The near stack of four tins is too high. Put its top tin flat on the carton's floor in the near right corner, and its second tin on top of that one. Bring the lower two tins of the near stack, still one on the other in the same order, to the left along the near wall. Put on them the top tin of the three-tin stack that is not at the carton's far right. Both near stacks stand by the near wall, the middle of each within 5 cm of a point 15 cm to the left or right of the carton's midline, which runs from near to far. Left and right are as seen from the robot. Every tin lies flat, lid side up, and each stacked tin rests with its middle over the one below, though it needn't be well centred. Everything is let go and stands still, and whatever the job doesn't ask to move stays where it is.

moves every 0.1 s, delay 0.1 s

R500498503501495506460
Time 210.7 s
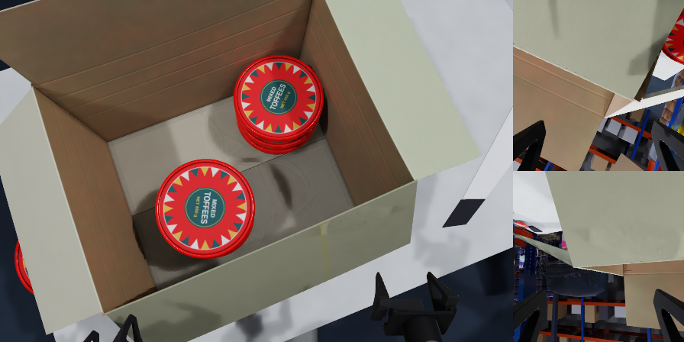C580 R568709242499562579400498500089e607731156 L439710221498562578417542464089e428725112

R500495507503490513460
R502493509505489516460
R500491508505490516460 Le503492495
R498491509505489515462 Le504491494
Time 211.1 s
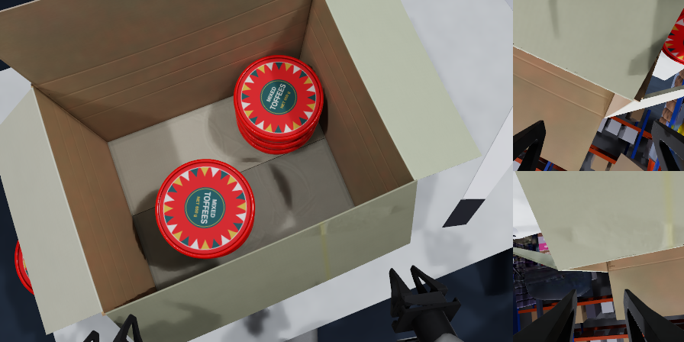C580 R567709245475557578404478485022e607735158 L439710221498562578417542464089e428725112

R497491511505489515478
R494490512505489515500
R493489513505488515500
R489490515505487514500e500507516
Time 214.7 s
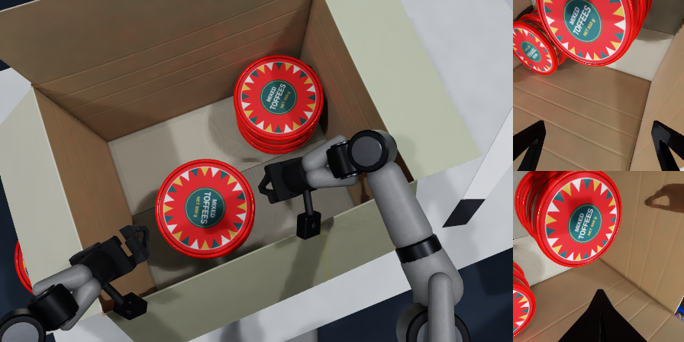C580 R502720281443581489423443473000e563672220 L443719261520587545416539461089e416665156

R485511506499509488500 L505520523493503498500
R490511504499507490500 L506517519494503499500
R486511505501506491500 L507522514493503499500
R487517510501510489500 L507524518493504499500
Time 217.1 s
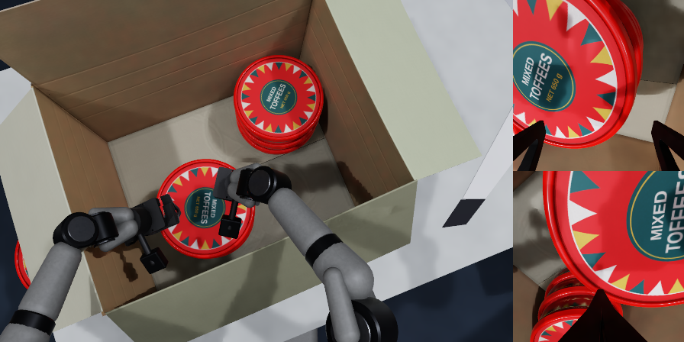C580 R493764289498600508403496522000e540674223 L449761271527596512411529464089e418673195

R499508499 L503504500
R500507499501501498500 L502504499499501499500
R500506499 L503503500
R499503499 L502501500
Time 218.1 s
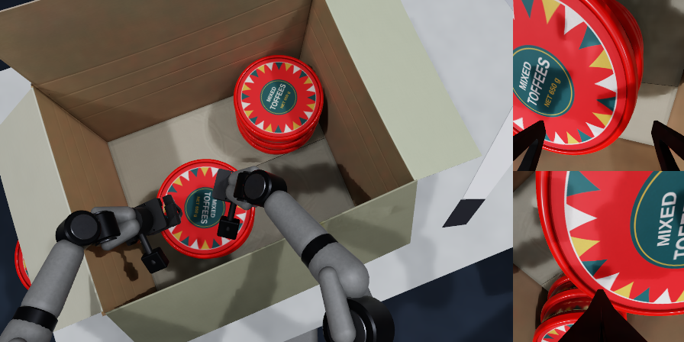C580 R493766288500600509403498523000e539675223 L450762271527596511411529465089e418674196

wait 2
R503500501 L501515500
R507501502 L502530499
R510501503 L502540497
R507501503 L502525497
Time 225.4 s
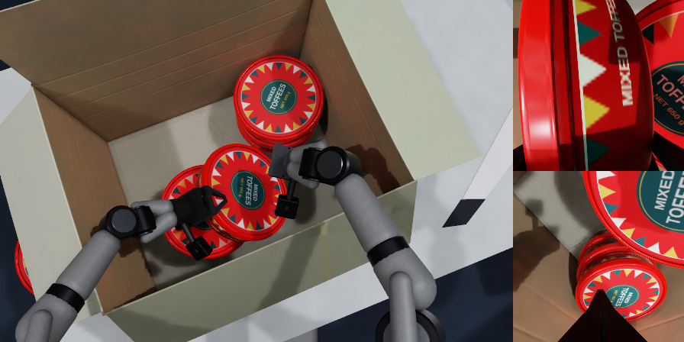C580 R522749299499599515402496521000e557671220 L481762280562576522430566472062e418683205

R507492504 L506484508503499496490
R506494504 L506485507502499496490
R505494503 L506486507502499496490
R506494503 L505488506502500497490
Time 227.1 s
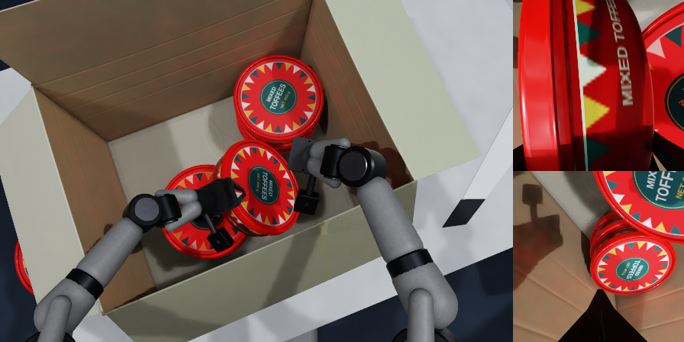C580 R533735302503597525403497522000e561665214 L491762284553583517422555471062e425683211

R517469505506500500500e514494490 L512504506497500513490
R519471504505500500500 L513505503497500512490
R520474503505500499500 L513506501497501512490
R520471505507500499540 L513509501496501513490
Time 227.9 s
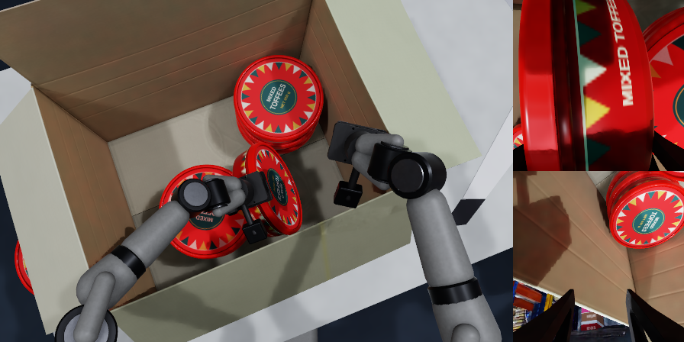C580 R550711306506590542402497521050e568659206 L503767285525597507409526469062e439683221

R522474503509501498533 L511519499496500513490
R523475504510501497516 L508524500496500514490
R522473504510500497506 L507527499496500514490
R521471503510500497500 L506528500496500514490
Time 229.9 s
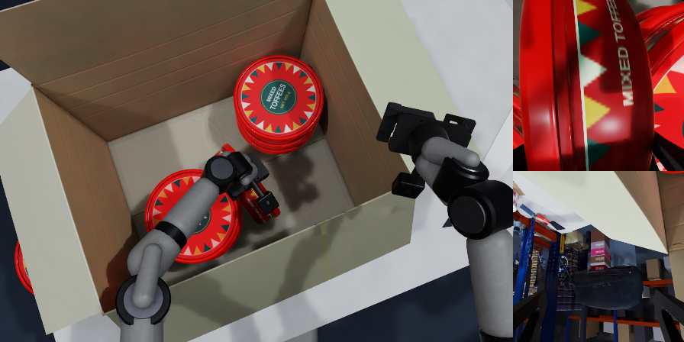C580 R572685310517571568403501523089e577656194 L492785295490599488423485438062e455696230

L446509484493493512490
L454509484494496512490
L462509488494498512490
L484507487497504508490
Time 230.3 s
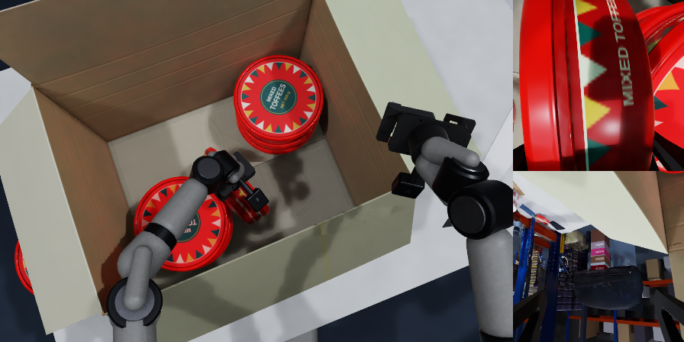C580 R572685310517571568403501523089e577656194 L485785293489598484429481433062e452695230

L501506484499511505490
L513504483501515502490
L521503486502515499490
L521500490503514499490
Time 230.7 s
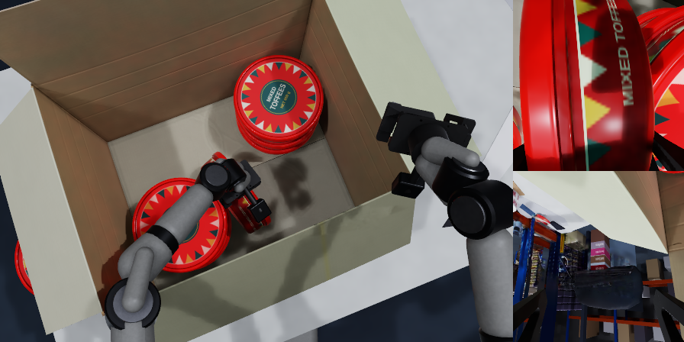C580 R572685310517571568403501523089e577656194 L489787289487598487420482442062e451695229

L516499492503512501490
L511501493502510502490
L505503494501507502490
L504503494501506502490
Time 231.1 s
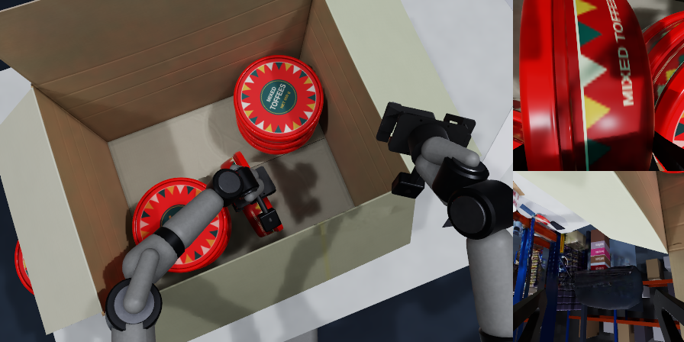C580 R572685310517571568403501523089e577656194 L498785287491599492413489452062e452693229

L503503495501506502490
L503503495501506503490
L502503495501505503490
L502503495501505503490
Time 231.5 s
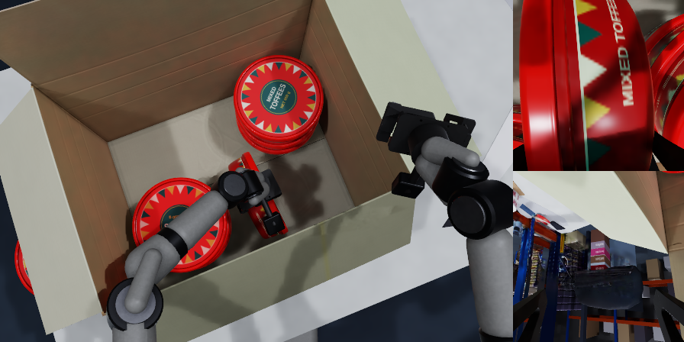C580 R572685310517571568403501523089e577656194 L501785286493600495410491457062e452693229

L500503496500505503490
L499503496500505503490
L500503497501504503490
L499503498501503503490
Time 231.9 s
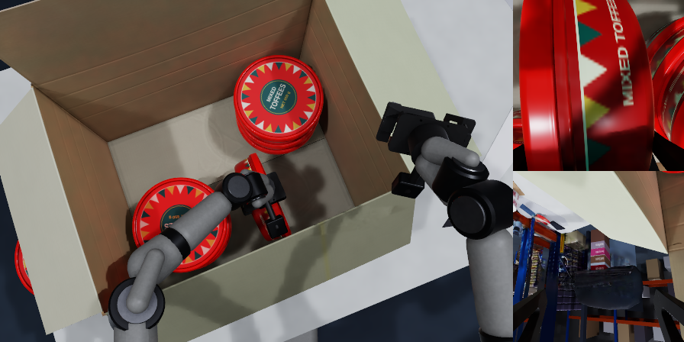C580 R572685310517571568403501523089e577656194 L504785285494600496408493461062e453693229

L498503497500503503490
L497503497500502503490
L496503498500502503490
L495503498500502503490
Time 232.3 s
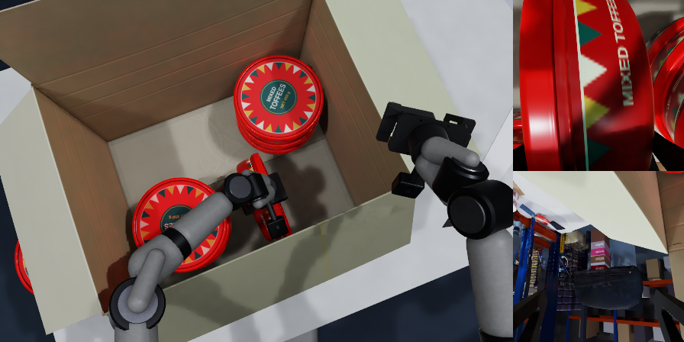C580 R572685310517571568403501523089e577656194 L505785285495600496408493462062e453693229

L495503498500501504490
L495503499501501504490
L496503498
L496502498
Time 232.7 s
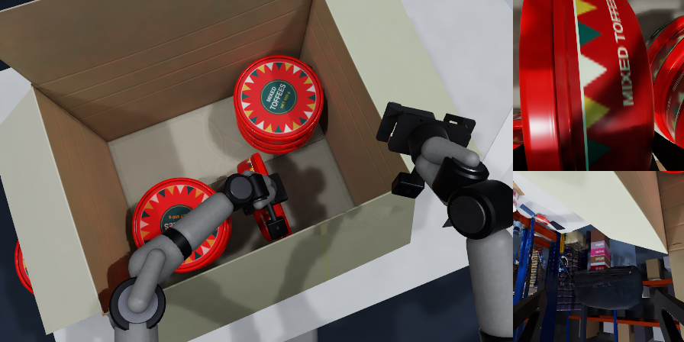C580 R572685310517571568403501523089e577656194 L505785285494600497407493464062e453693229

L497501500
L498501500
hold
hold
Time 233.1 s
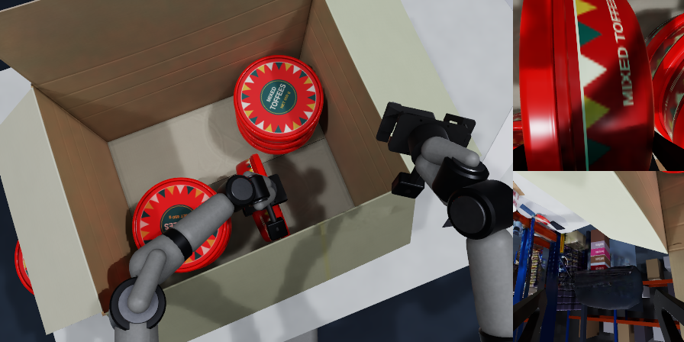C580 R572685310517571568403501523089e577656194 L504786285492600497407491464062e454693229

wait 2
Le511491499
Le523483497
L503497503e531481495
L505494505e535481494
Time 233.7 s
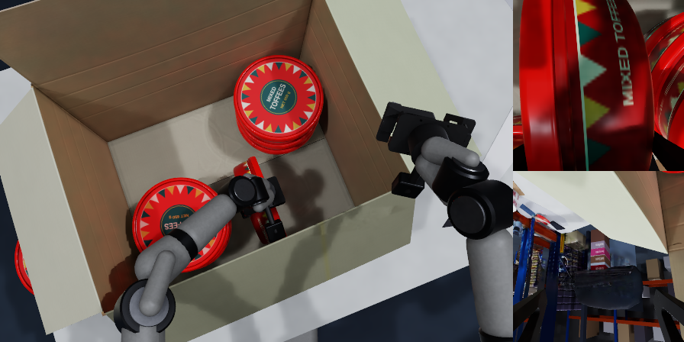C580 R572685310517571568403501523089e577656194 L503787284490599496407489464062e458690229

L504495504e539483492
L502495505e537487492
L501492509
L499490512503499499490
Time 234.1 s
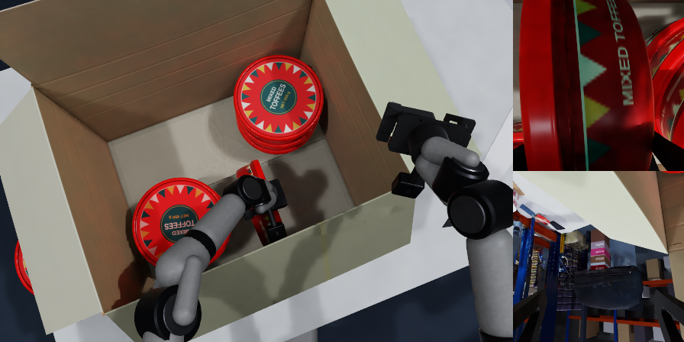C580 R572685310517571568403501523089e577656194 L504788282490599495407489466062e468686227

L498493508
L496498504
L495501501
L496501500
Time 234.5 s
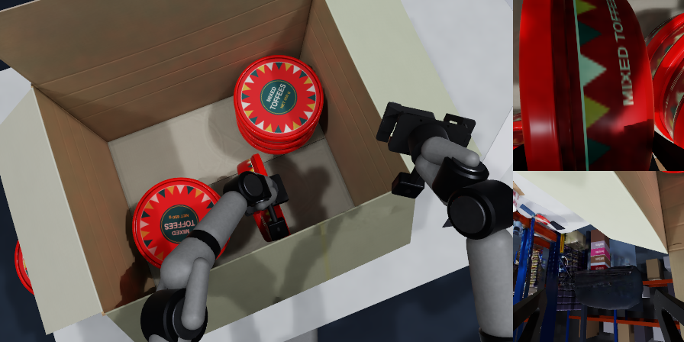C580 R572685310517571568403501523089e577656194 L505785285492600497407491465062e471684226

L496500501
L496500502
L498500501
hold
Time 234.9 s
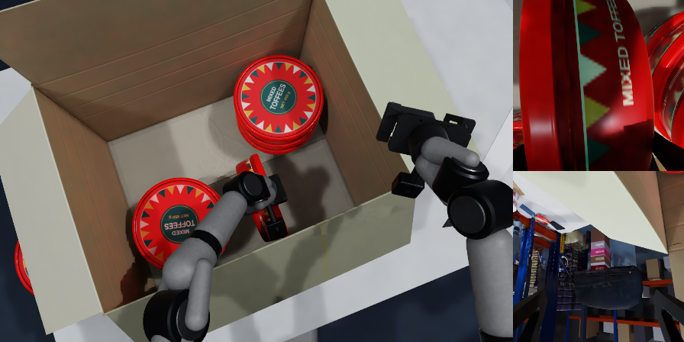C580 R572685310517571568403501523089e577656194 L504786285491600497407491464062e472684226

hold
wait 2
L510503504503500493490
L522505507505500486490
L528508506506500482490
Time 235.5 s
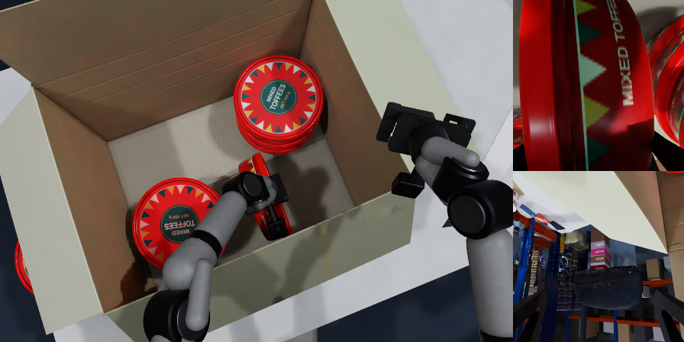C580 R572685310517571568403501523089e577656194 L507786286498600499406498465062e471685226

L525512505505499483490
L522515506505499483490
L522516507506499483490
L522516508507499483490
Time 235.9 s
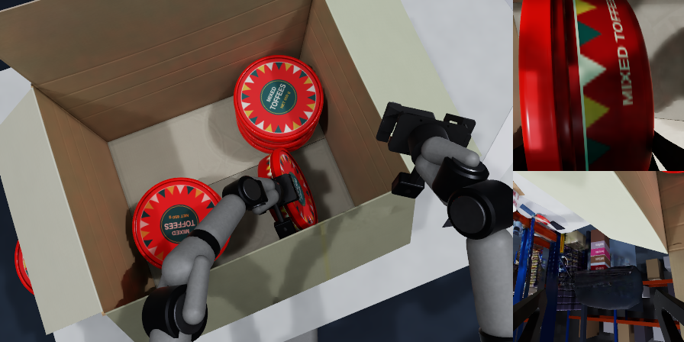C580 R572685310517571568403501523089e577656194 L518790288522597507409523466062e470689228

L522516509506499483490e490524507
L511521504506499483490e485526506
L499527499506498482490
L490524496503498489490
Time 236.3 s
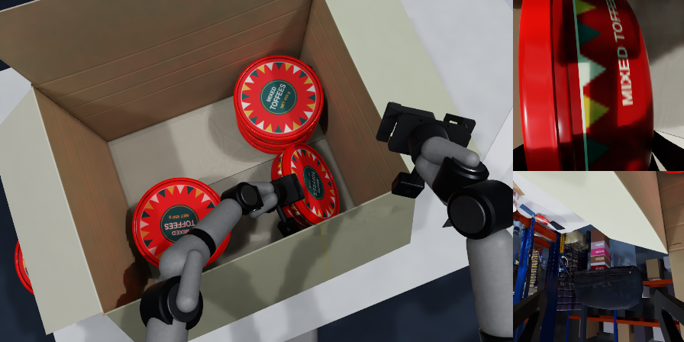C580 R572685310517571568403501523089e577656194 L525796291545588517417548470062e467697230

L493517496500499495490
L499507500502500494528
L499508501503500492528
L492514496500499498524
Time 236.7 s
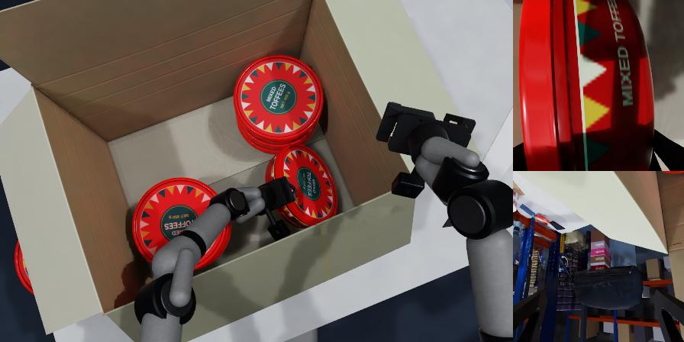C580 R572685310517571568403501523089e577656194 L522801291554582520423557472075e463702230

L483522490497499505505
L482525487496500507500
L483525488496500507500
L485524488496500508500
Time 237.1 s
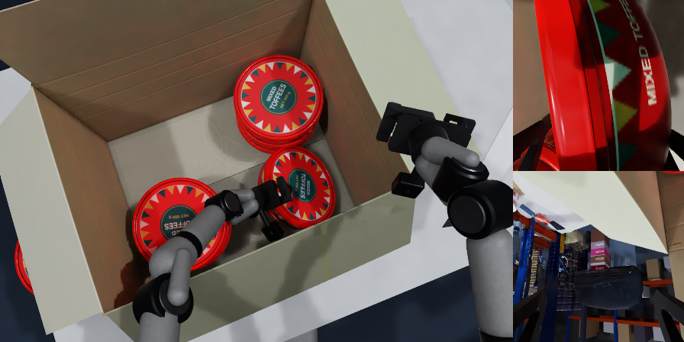C580 R572685310517571568403501523089e577656194 L518806290551584520422555470089e462704230

L486521489496500508500
L491515492497500505500e493508500
L494513493498500503500e492509500
L495513493
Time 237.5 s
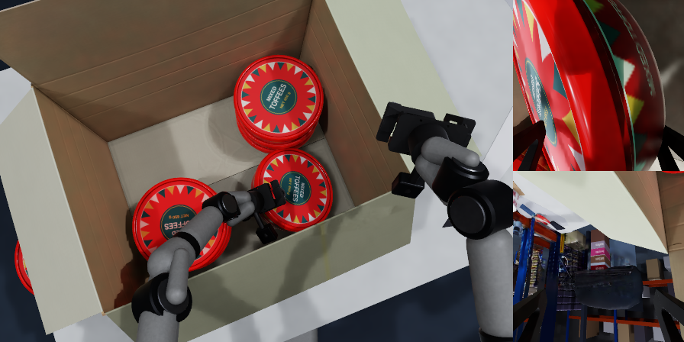C580 R572685310517571568403501523089e577656194 L512811289543589517417546468089e461705230

L496514490
L498512491
L499510492
L500508493
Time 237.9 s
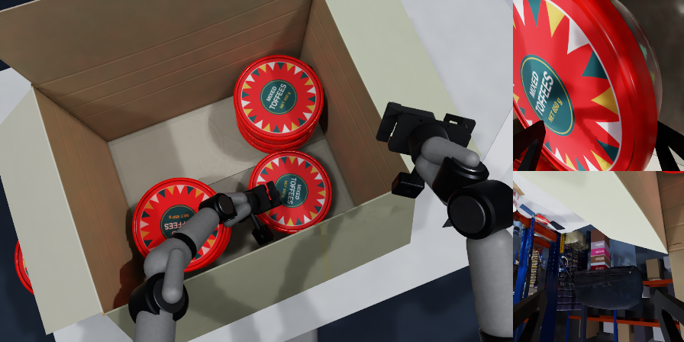C580 R572685310517571568403501523089e577656194 L510813288542589517417545468089e459706230

L499504492
L497500492
L498501493
L497505494
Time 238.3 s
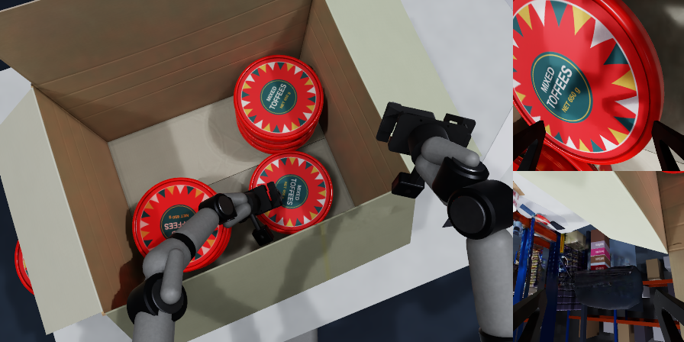C580 R572685310517571568403501523089e577656194 L510812288542589517417546469089e459705230

L499508492
L499508491
L499508491
L499508492
L499506495
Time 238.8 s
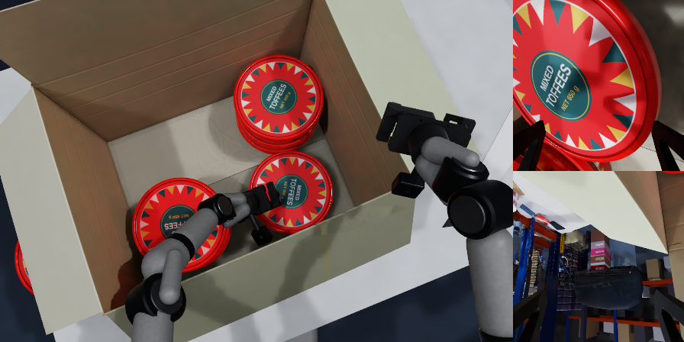C580 R572685310517571568403501523089e577656194 L509812288542589517417546469089e459705230

L500505496
L499503497
L500502498
hold
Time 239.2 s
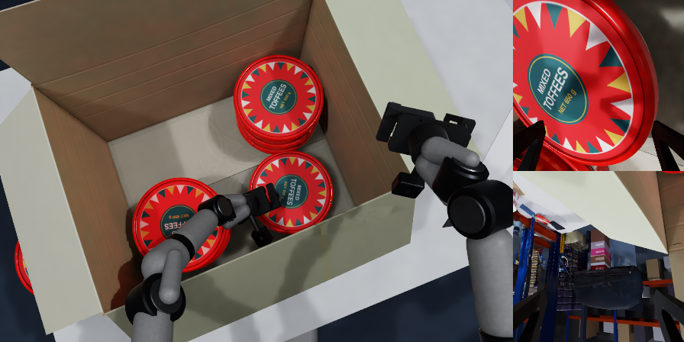C580 R572685310517571568403501523089e577656194 L509813287542589517417545468089e459705230

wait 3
L503481501498500505500
L506463502496500510500
L507450506496498512500
L506448507496495512500
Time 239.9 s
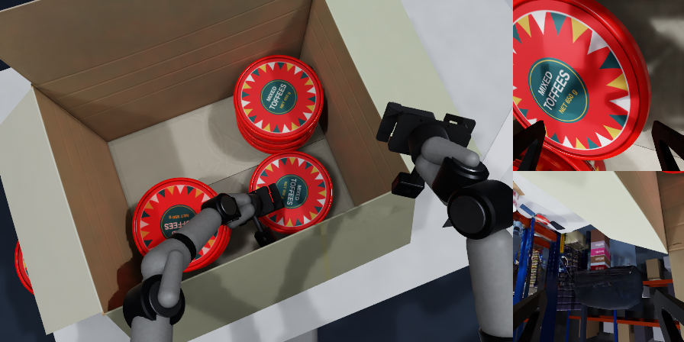C580 R572685310517571568403501523089e577656194 L509806286533594513413535465089e459699229

L506453502495494513500
L504455503495494513500
L493472508495489505500
L485490510495485496500
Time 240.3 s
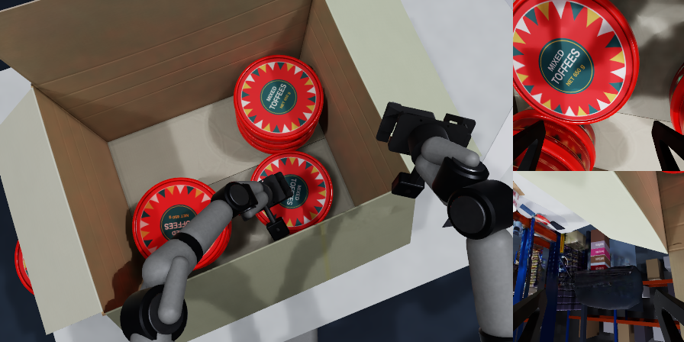C580 R572685310517571568403501523089e577656194 L511786288516598508414518452089e461686227

L473500508494482496500
L467499509494480499500
L470491509496480501500
L471486508497481502500
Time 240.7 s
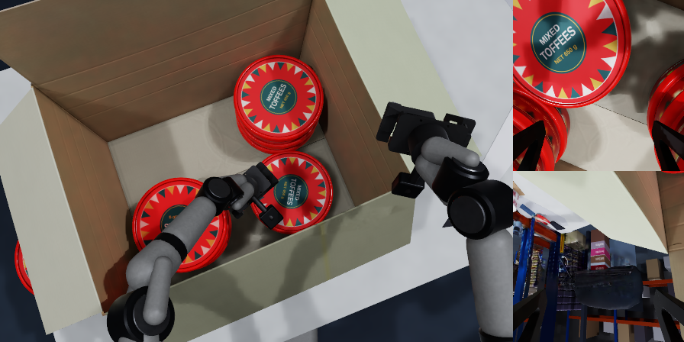C580 R572685310517571568403501523089e577656194 L498787291517598504431515429089e456685226

L470486505496482503500
L466489503496481504500
L465494500496482504500
L463498497496483504500
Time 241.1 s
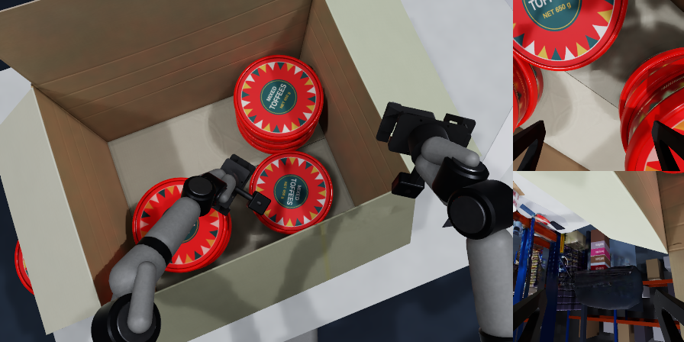C580 R572685310517571568403501523089e577656194 L487783292512599504449509414089e452682224

L474500497498489502500
L475500495498490502500
L471499493498487503500
L471499494498488503500
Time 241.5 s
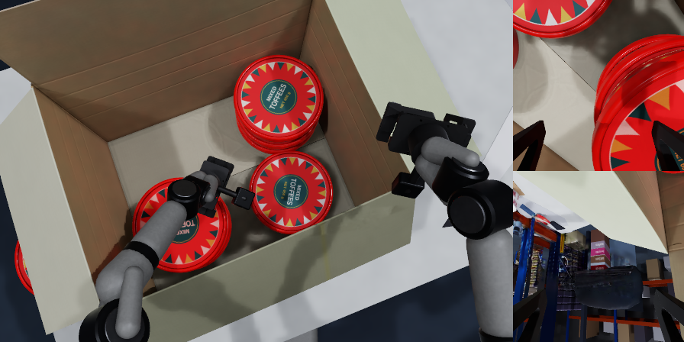C580 R572685310517571568403501523089e577656194 L476784291508600502466504406089e448680222

L469498494499488504500
L469498491499487504500
L470499490499488504500
L469498489500488504500
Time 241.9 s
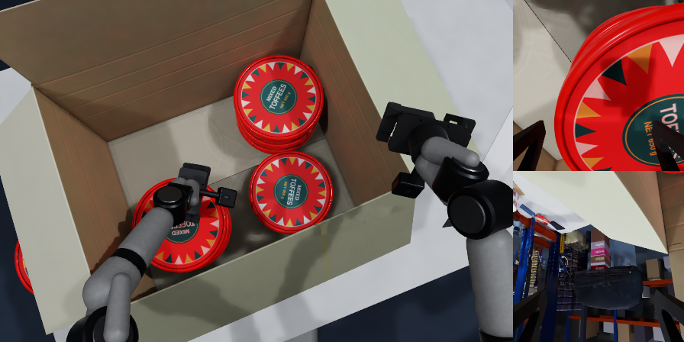C580 R572685310517571568403501523089e577656194 L461785286501600499485499401089e444678219

L469497488500488504500
L469497487500488504500
L468496486500488505500e483495488
L470497482500489505500e482495487
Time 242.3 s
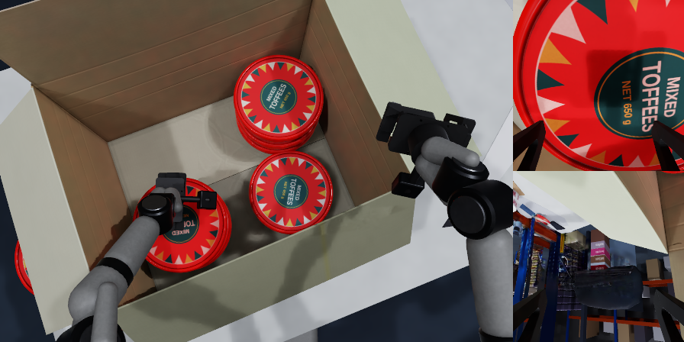C580 R572685310517571568403501523089e577656194 L450784281495600498501498400089e440676216

L470497482500489504500
L481498489500493502500
L481497488501493503500
L478497483501491505500
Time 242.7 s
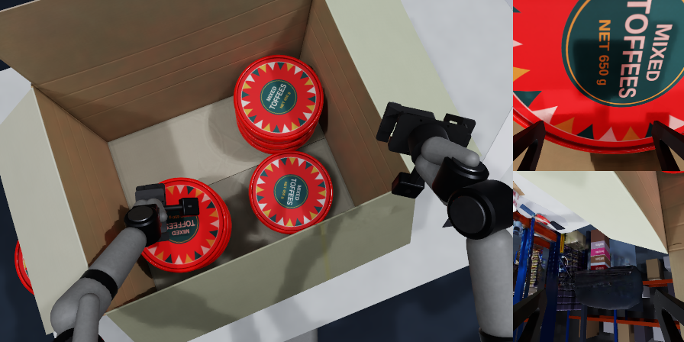C580 R572685310517571568403501523089e577656194 L439784274489599496514497401089e435674211

L474498478500490505500
L481497486500493503500e485500489
L486497489501494502500e485502490
L488499490500495502500
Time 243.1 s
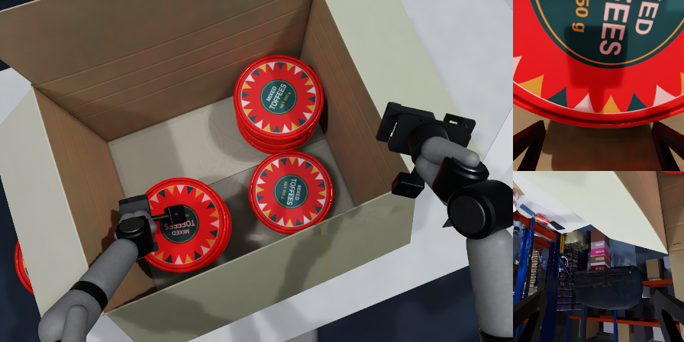C580 R572685310517571568403501523089e577656194 L430783267483598495525499403089e431673208

L488503486499495502500
L491502490500496502500
L493501491500497501500
L494501494500497501500e490503494
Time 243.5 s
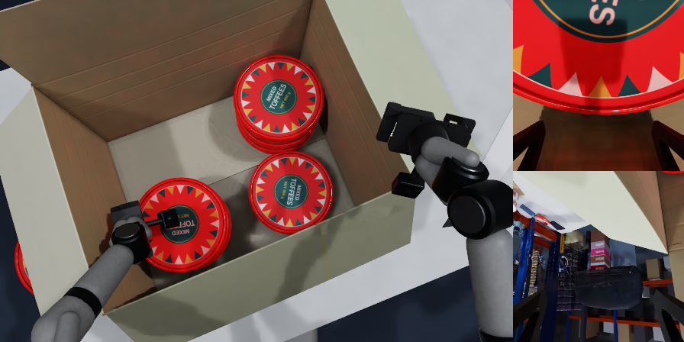C580 R572685310517571568403501523089e577656194 L426784262481598493531499405089e429673205

L495500495e490504495
L497501496500498500500
L497501495
L497501496500499501500
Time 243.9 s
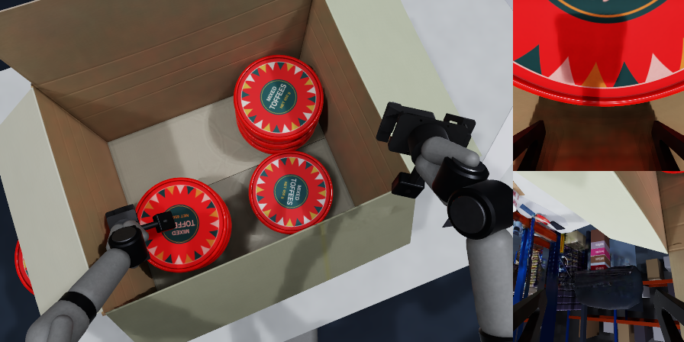C580 R572685310517571568403501523089e577656194 L424784260480598492534499406089e426674204

L498500496500499501500
L498500497
L499500498e495503497
Le495503498
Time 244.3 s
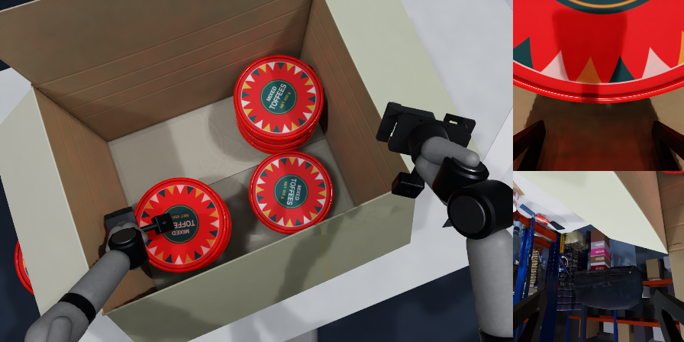C580 R572685310517571568403501523089e577656194 L423785259479597491536499407089e426674204

hold
hold
L502499502
L502499502
hold
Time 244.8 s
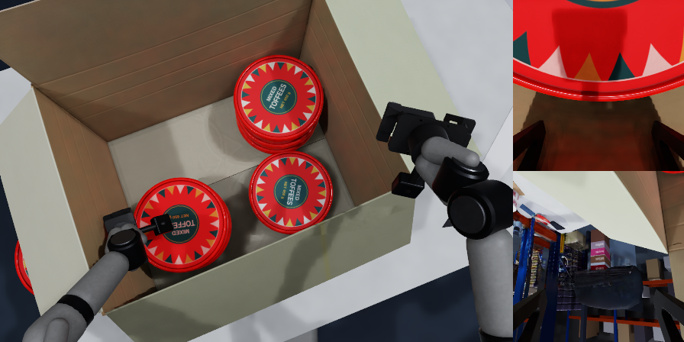C580 R572685310517571568403501523089e577656194 L423785259479597492536500407089e425675203

hold
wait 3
L503514501
L507529502
L506528501
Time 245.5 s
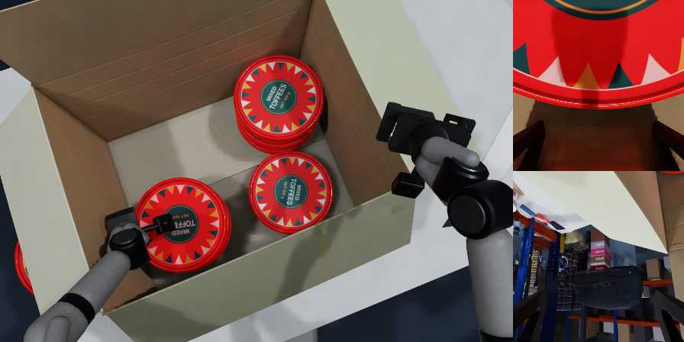C580 R572685310517571568403501523089e577656194 L424788259479597492535500406089e425676204

L518515505500499498500
L530505512502499496500
L528503511502501497500
L530502511502501496500
